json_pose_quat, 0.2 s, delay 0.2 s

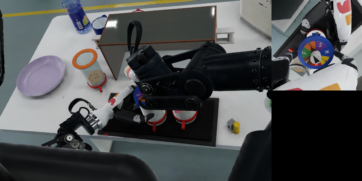R 382 -4 139, 1 0 -100, 73 68 0, 75, tips -9 83 204, -9 180 212, -16 119 145, -37 124 145, -55 128 144. L 381 -2 77, -3 -97 -24, 100 -3 0, 65, tips -17 103 185, -14 194 188, 1 134 131, 21 141 129, 39 150 128. Camera -16 -215 715, 54 32 -77, 21 -95 -25
{"right": {"position": [0.382, -0.004, 0.139], "rotation": [0.002, 0.398, 0.917, 0.002], "gripper": 0.075, "thumb": [-0.009, 0.083, 0.204], "index": [-0.009, 0.180, 0.212], "middle": [-0.016, 0.119, 0.145], "ring": [-0.037, 0.124, 0.145], "little": [-0.055, 0.128, 0.144]}, "left": {"position": [0.381, -0.002, 0.077], "rotation": [0.430, 0.563, 0.549, -0.443], "gripper": 0.065, "thumb": [-0.017, 0.103, 0.185], "index": [-0.014, 0.194, 0.188], "middle": [0.001, 0.134, 0.131], "ring": [0.021, 0.141, 0.129], "little": [0.039, 0.150, 0.128]}}

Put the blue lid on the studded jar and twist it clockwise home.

{"right": {"position": [0.383, -0.006, 0.138], "rotation": [0.000, 0.402, 0.916, 0.003], "gripper": 0.095, "thumb": [-0.008, 0.078, 0.203], "index": [-0.008, 0.186, 0.212]}, "left": {"position": [0.382, -0.001, 0.077], "rotation": [0.432, 0.561, 0.551, -0.441], "gripper": 0.095, "thumb": [-0.017, 0.093, 0.184], "index": [-0.015, 0.203, 0.188]}}
